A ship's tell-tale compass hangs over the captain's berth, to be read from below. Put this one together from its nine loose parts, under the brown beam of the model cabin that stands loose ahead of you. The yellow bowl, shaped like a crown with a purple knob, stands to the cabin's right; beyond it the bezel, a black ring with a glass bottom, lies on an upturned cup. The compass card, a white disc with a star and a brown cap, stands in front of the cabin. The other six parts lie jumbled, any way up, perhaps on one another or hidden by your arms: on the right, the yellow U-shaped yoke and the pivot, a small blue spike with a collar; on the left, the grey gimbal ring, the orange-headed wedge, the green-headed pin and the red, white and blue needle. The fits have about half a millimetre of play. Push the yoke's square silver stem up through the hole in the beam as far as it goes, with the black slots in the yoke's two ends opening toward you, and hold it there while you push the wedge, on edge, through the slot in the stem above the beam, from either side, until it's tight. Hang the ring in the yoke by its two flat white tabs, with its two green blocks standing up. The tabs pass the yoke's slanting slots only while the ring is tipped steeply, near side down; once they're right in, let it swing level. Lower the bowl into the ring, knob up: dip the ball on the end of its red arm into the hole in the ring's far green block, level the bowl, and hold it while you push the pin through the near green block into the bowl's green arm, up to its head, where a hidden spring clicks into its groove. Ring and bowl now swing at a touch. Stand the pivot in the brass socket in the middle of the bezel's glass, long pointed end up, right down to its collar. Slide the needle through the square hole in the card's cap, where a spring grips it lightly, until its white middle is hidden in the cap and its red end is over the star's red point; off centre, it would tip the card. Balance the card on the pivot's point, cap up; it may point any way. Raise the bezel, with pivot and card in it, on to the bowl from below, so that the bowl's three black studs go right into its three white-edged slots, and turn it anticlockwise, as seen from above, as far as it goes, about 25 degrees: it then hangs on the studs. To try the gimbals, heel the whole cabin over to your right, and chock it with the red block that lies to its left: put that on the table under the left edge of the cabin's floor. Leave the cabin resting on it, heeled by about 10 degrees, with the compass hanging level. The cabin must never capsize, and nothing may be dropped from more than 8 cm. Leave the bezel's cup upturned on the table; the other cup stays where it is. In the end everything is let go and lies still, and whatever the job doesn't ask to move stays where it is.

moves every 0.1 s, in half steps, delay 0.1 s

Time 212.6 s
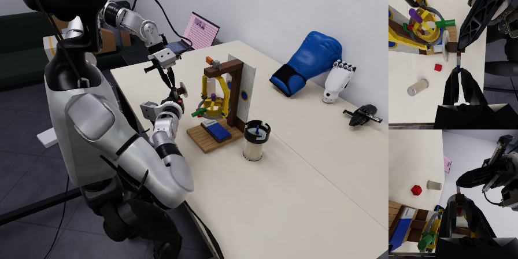C541 R488602417512503599485401505016e491600326 L484604426534589471413518454006e426550447

R489492503503494499490 L501494503492512494494
R492494503 L502496501496508495494
R496498500 L504498500
R496498500
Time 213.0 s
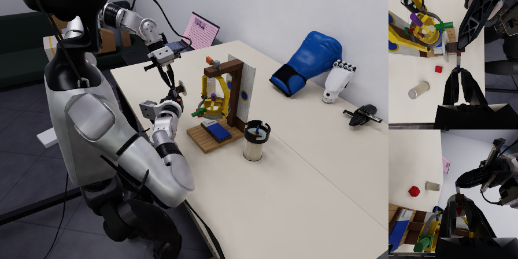C541 R487601418510502599485401503016e491600326 L484604426534588467411518458006e424551447

R496498500 L504500497
R496500500 L504500497
R496500500 L504500497
R496498500 L504500497
R496500500 L504498497507496499494
R496498500 L502494496514494503494
R496496500 L505492491513494502494
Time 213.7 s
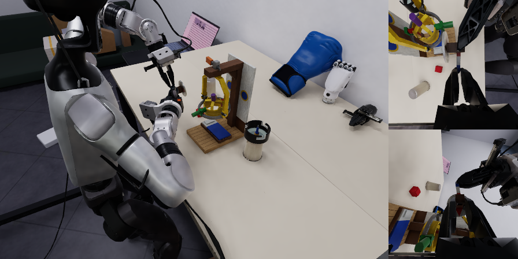C541 R487602418510503599485401504016e492600326 L484604426534589469411519458006e424551447

R496496500 L509492487507496499494
R496496500 L510492485
R496494500 L512490481
R493494501 L512490477497504496494
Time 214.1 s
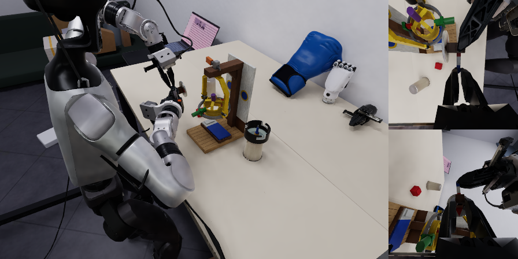C541 R488602418511503599485401505016e492600326 L484604426533591475413519455006e427549446

R493494501 L513488475497506496494
R490492502 L515486472496506494494
R490492502504496500490 L515486467496508494494
R487492503504496500490 L500500500500500500494
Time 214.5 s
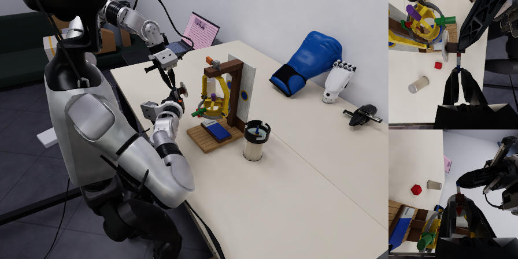C541 R489603417512504599485401506016e492599326 L485605425532592477414518453006e428548446

R487490503504494500490 L500500500
R487490503505494498490
R490490502505496498490 L504496497
R490490502505496498490 L504494497
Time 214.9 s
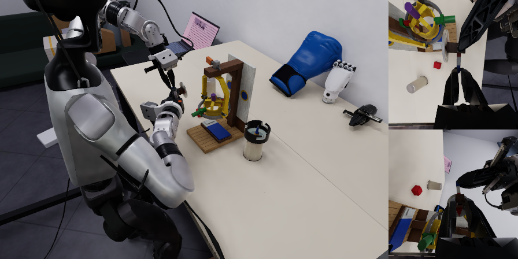C541 R488603418511504599485401506016e491600326 L484605426531592476414517452006e428548446

R492490503505496498490 L504494497
R492490503505496498490 L503492499498504495494
R492490503505496498490 L504492502496508494494
R495490502 L504492505496512491494
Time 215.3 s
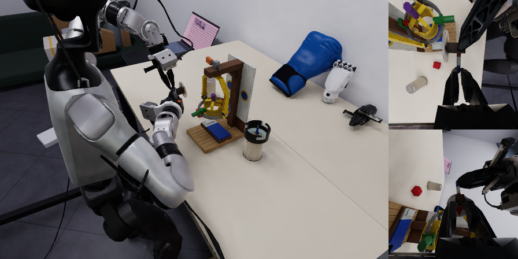C541 R488602418510503599485401505016e491600326 L484605426531592475413516453006e428549446

R496492503 L504492506494512490494
R497496501 L504494505496508491494
L505496503498504495494
L505498503
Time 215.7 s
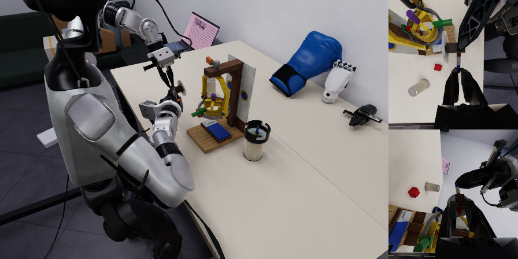C541 R487601418509501600485401503016e492600326 L483604426532590471411518457006e425550447

L505498503
L506500501
L506500501
L505500503
L505500503
L502494501508496497494
L499490502516492499494
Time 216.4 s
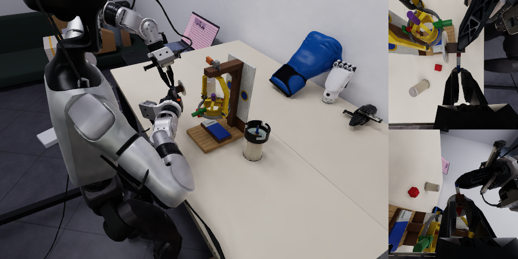C541 R487601418509501600485401503016e492600326 L483604426532590471411518458006e425550447

L499490502513492500494
L503492504507494499494
L505494503
L505494503
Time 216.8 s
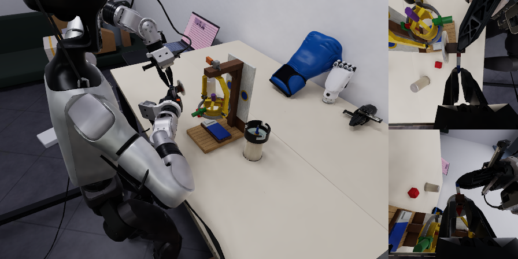C541 R486601418508501600484401502016e491600326 L483603426532592477412519457006e426548446

L505494503
L505494503
L505494503
L505494503
L503488504505496498494
L501484503507494499494
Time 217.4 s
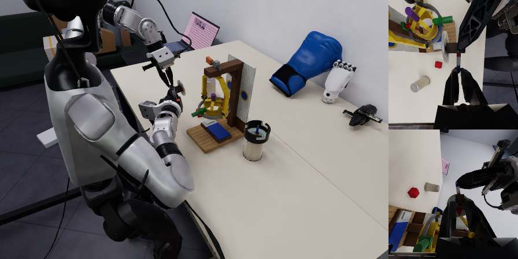C541 R487601418509501600484401502016e491600326 L483603426532592477412520456006e426548446

L501484503507496499494
R502504501 L504488502
R504504500 L504492502
R503504499 L505492503
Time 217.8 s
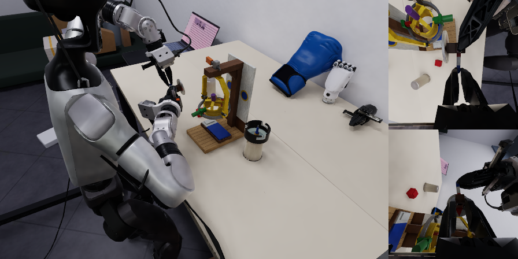C541 R486600418508500600485401501016e491600326 L482602426531593480413519455006e427547445

R502504501 L505492503
L504492500
R502504501 L504492500
R501506498 L504494502
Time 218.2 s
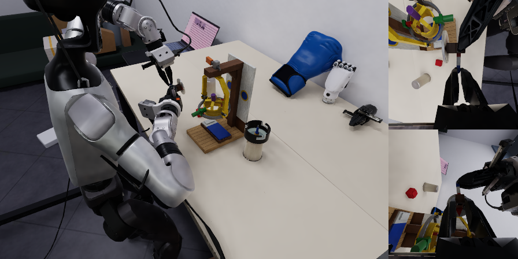C541 R486600418509499600484401501016e492600326 L482602426531593481413520455006e427547445

R500506500 L504496502
R500506500 L502498501
R501506498 L503498499
R501506498
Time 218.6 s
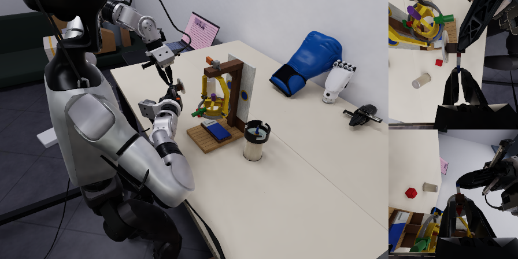C541 R486600418509499600484401501016e492600326 L482602426532593481413520455006e427547445

R500506500
R500506500
R501506498
R500504500
R500504500
R500504500
R500504500
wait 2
L501498498
L500500496
L502498492
L504498488
L504498484
L505496482
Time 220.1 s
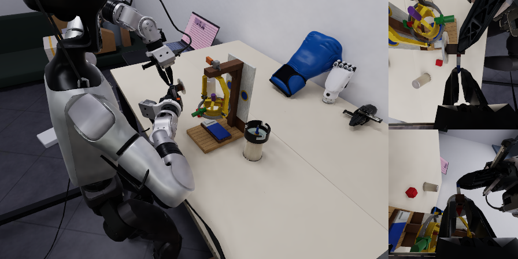C541 R487600418509500600484401501016e492600326 L483602426532593482413521455006e427547445

L506496483
L507496481
L506494479
R496498500 L508494475
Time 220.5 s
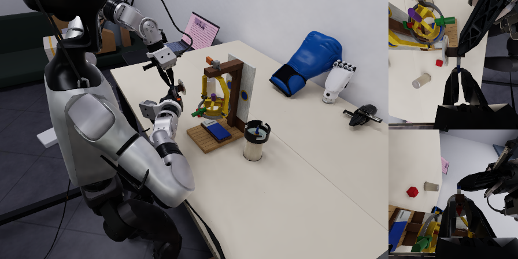C541 R487601418510500600484401502016e492600326 L484602425531594484414521453006e429546444

R495498502 L506494476495506497494
R495496502 L500500500500500500494
R495496502 L500500500
R493496501
